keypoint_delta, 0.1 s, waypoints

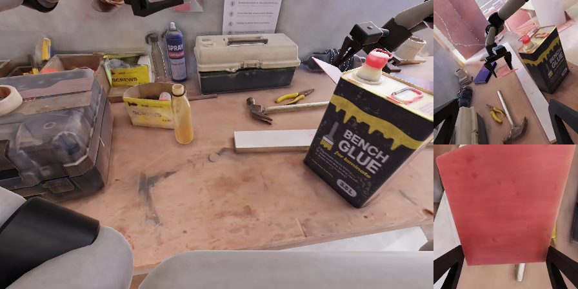R 332 266 511, -48 88 8, -33 -27 91, 78. L -58 58 451, 98 17 -7, -15 49 -86, 89. Base. Camera 439, 0 71 70, 100 0 0

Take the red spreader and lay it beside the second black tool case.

R460475493448470547489486476 L499501499501502499501497507
